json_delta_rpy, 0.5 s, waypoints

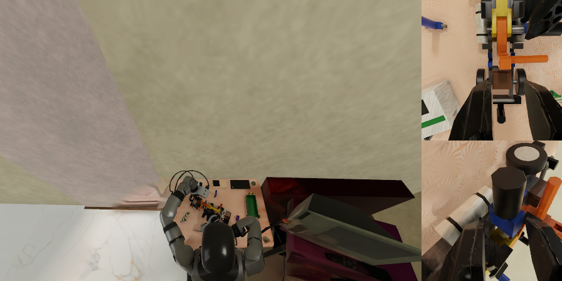R 270 59 58, 65 46 -60, 27 60 75, 30. L 324 102 143, -14 -32 -94, -92 39 0, 23. Camera -55 50 1145, 64 0 -77, 2 -100 2

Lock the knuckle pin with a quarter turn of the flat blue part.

{"right": {"position": {"x": 2.0, "y": 2.0, "z": 4.0}, "rotation": {"roll": -9.4, "pitch": 5.0, "yaw": 1.1}, "grip": 0.39}, "left": {"position": {"x": 0.4, "y": -0.4, "z": 0.0}, "rotation": {"roll": -0.4, "pitch": 0.2, "yaw": 0.0}, "grip": 0.30}}
